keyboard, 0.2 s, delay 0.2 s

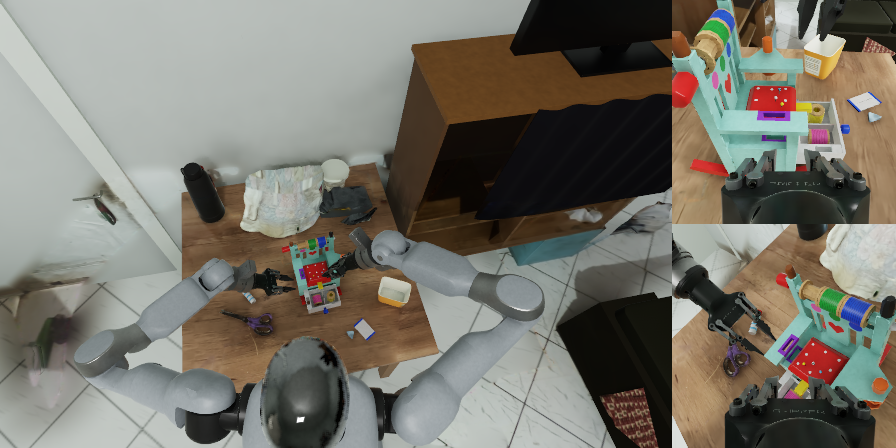R -10 1183 528, -59 80 11, 55 30 78, 35. L -132 1276 521, 72 67 20, 28 -1 -96, 34. Camera 1403, 1 86 52, 100 -2 0

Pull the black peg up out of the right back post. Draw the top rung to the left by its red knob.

R> a2 r27 w21 i1 q8 l2 L> a9 r24 w3 i6 q3 j4
